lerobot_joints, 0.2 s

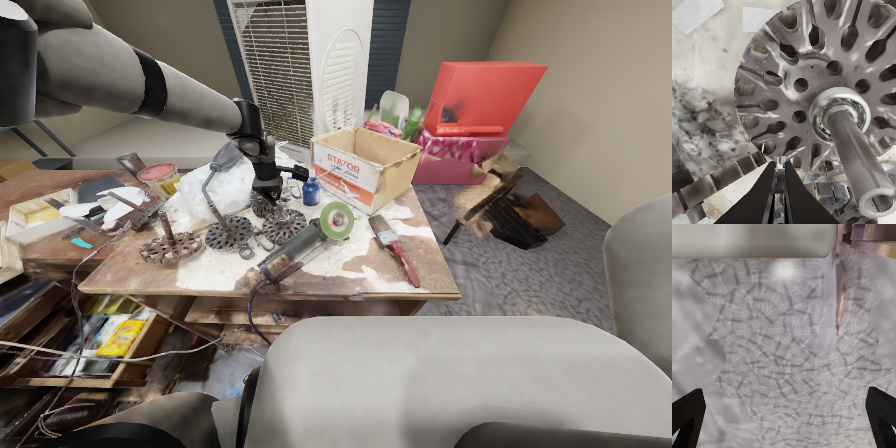R joints -34 73 -108 -115 -4 37 -3, 121 -261 -209, -1 0 -100, 100 0 -1, 89. L joints -104 36 -111 -76 41 21 -58, 504 241 101, 0 1 -100, -99 -12 0, 5. Torso joints 552. Base. Camera 64 59 459, 70 0 -72, 0 -100 0
{"right_j1.pos": -34.2, "right_j2.pos": 72.9, "right_j3.pos": -107.7, "right_j4.pos": -114.6, "right_j5.pos": -3.9, "right_j6.pos": 37.2, "right_j7.pos": -3.0, "right_grip.pos": 99, "left_j1.pos": -104.0, "left_j2.pos": 36.4, "left_j3.pos": -110.7, "left_j4.pos": -75.5, "left_j5.pos": 41.1, "left_j6.pos": 21.3, "left_j7.pos": -57.7, "left_grip.pos": 5, "t1.pos": 552.2, "forward.pos": 0.0, "left.pos": 0.0, "turn_left.pos": 0.0}

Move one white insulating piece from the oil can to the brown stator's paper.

{"right_j1.pos": -34.2, "right_j2.pos": 72.9, "right_j3.pos": -107.7, "right_j4.pos": -114.6, "right_j5.pos": -3.9, "right_j6.pos": 37.2, "right_j7.pos": -3.0, "right_grip.pos": 99, "left_j1.pos": -104.7, "left_j2.pos": 42.2, "left_j3.pos": -110.3, "left_j4.pos": -79.2, "left_j5.pos": 37.0, "left_j6.pos": 19.8, "left_j7.pos": -59.0, "left_grip.pos": 1, "t1.pos": 552.2, "forward.pos": 0.0, "left.pos": 0.0, "turn_left.pos": 0.0}
